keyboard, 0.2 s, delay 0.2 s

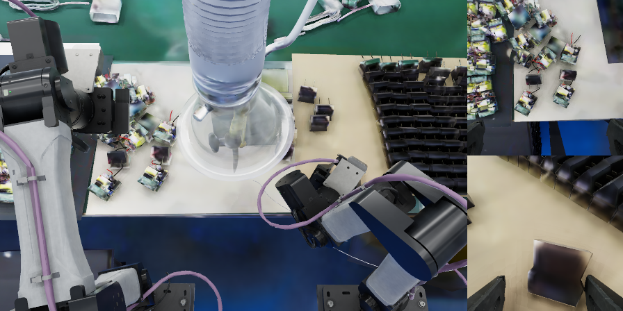R 243 888 354, 52 46 72, 81 1 -59, 60. L -227 615 356, 0 89 45, 100 0 -1, 90. Camera 909, 0 91 41, 100 0 0

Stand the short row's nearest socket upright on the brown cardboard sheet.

R> d3 w2 e3
